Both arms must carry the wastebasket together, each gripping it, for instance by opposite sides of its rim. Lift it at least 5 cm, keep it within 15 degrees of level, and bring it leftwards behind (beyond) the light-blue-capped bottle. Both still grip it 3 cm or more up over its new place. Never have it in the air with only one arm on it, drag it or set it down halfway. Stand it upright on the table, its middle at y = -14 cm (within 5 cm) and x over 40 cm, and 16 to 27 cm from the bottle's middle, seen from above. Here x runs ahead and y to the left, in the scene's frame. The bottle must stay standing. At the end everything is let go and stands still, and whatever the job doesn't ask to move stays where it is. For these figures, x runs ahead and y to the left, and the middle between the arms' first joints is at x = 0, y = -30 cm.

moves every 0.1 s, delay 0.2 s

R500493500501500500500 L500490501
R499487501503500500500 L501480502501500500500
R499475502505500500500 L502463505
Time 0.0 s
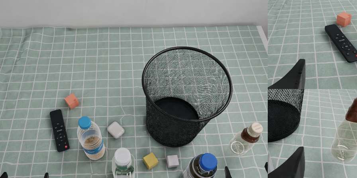C558 R575673296498537593599488507100 L429672289497536593600507500100

R498465502506500500500 L503451508500501500500
R498458501507499500500 L504443514497501499500
R498456500506499500500 L504440519495501499500
R498456500505500500500 L508443528492502498500
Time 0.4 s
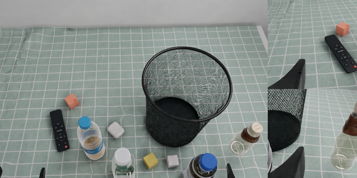C558 R574664296497531595599489507100 L429658291498535593600508499100

R498456501504500499500 L512447534490503497500
R498457502502500500500 L518460534490504495500
R499472502 L518473527493501496500
R499472503499500503500 L522475530493500496500
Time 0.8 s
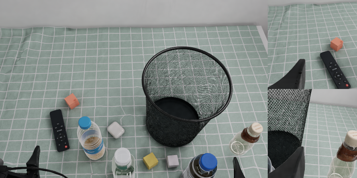C558 R573648296496525597599489507100 L432640301504544590600505494100

R500473505498501505492 L524476532495500496493
R501470508498501507492 L529477532496501496493
R502472509498502507500 L531481529497502496500
R501474512497503508491 L533484526498501496491
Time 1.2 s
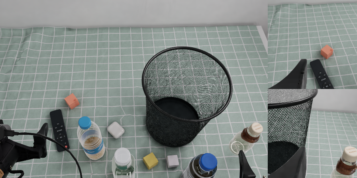C558 R573639297495525597600495506093 L439633311507550586600501492094

R501475515497503507491 L534485524499501496491
R500476517497503507495 L535485523499500496495
R498479520498503507489 L537485521500500496490
R497481522498503507490 L539486519501500496490
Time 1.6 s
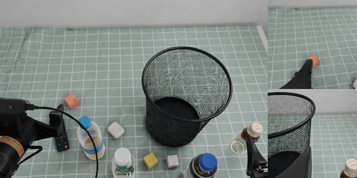C558 R573630301496527596600504503085 L450628319510551585599497490085

R495481523498503506495 L540488518502501496500
R493482525498503505491 L541489517502501496491
R491483527499504505491 L542491515502501496492
R490486527499504504495 L541489513502500496500
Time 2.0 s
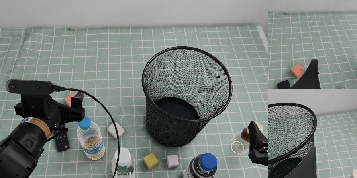C558 R571625308496531595599513500071 L463625326513550585599494488071

R490489527498505502492 L542491512502500496493
R491492528498505500493 L543493511502500497493
R490495528497504500500 L543494511503500497500
R488500527496504499500 L544496510503500497500
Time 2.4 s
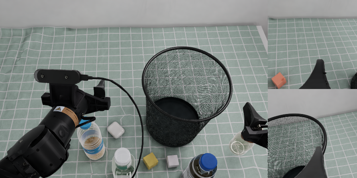C558 R567621316498533594598518496061 L477623331516548586599490487061

R487503527495503498500 L544498510502499497500
R488505525496503498500 L542500509502499498500
R492503518497502498500 L529500506
R494504515497502497500 L523502506
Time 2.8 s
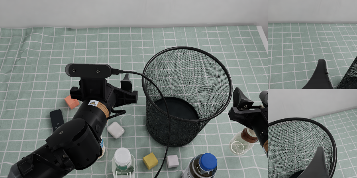C558 R563622325501538592598517492061 L491622335518545588598488486061

R495504514497502497500 L520503507
R495505513497501496500 L520504507
R495504512498501497500 L518504506
R496503510498501497500 L515503504
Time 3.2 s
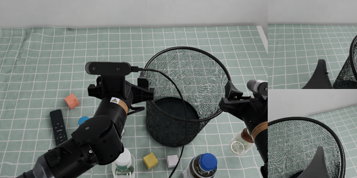C558 R560624329503542591598515490061 L498624337517544588598489486061

R497503508498501497500 L512502504500498500500
R498502507499501497500 L510502504
R499502507499501497500 L509503504
R499502507499501497500 L508503504500499501500
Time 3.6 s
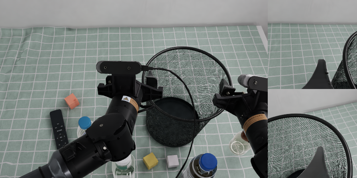C558 R559626331505544590598513488061 L502626339516545588599489487061

R498502507498501497500 L509503504
R499501505 L507501502
R500500504 L505500501
R500500502 L503499500
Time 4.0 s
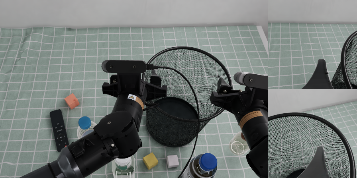C558 R558627333506545589599512487061 L503627340515545588599489488061

R500500502 L503498500
R500500502 L502498500
R500500502 L502499500
L502499500
hold
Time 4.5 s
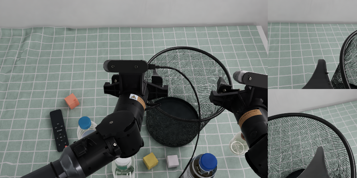C558 R558627333507546589599511487061 L504627340515545588599490488061

hold
hold
hold
R502506505 L503506504
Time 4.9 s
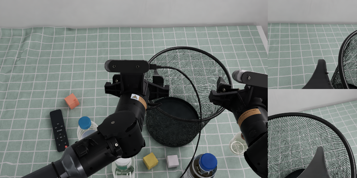C558 R558627333507546589599510487061 L504627340515545588599490488061

R505513510 L505512509
R506518515 L507517513
R505520516 L506518515
R503518514 L505516515
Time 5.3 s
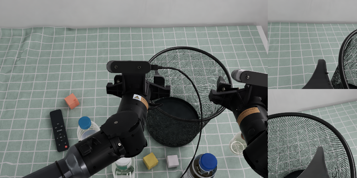C558 R559629336508546588599508487061 L506630342515545588599490488061

R502513511 L503513512
R502511509501499502485 L502512510500500500486
R501510507501499502485 L501511508500500500486
R501510507501499502492 L500510508500500500493
